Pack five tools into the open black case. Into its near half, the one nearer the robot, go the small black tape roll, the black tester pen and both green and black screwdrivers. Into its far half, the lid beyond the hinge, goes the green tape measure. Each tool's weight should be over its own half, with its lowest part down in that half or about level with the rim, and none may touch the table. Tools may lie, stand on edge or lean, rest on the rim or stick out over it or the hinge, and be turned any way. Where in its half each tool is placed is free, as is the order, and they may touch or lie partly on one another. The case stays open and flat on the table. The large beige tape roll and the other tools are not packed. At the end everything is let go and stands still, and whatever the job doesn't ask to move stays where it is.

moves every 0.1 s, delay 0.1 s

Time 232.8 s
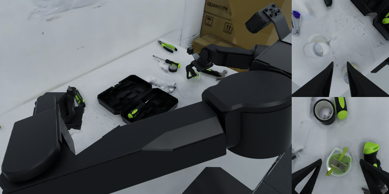C542 R568673489478594527577499564099e651621455 L439650377501596527600500498034e460573296

R499506497
R499506497
R500506497
R500506497
R499506497
R499506497
R500506497
R500506497
R500506497
R499506497
R499506497499500500460
R499504498499500500460
R499504497499500500460
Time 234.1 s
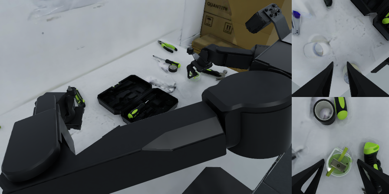C542 R568673489478594527577499564075e651621455 L439650377501596527600500498034e460573296

R499504498499501500460
R499504497499501500460
R499504498499500500460
R499504498499500500460
